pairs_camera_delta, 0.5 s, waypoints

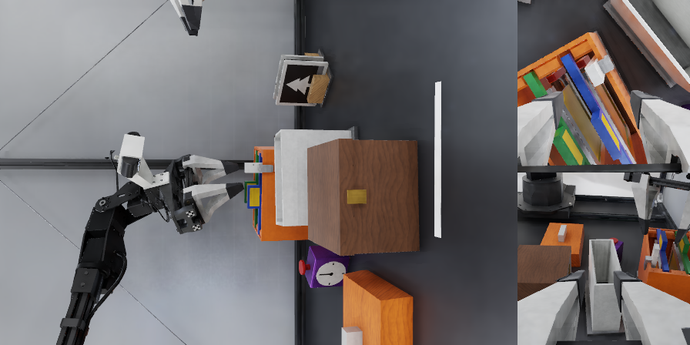R -83 -201 473, 7 100 4, -24 -2 97, 20. L -41 7 582, 96 -27 3, 19 58 -79, 48. Camera 227, -98 0 -17

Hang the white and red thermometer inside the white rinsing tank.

R: position x=+0 y=+0 z=+0 rotation rx=+0.0 ry=+0.0 rz=+0.0 grip=+1 | L: position x=-9 y=-12 z=-7 rotation rx=-22.0 ry=+4.2 rz=-9.4 grip=-1
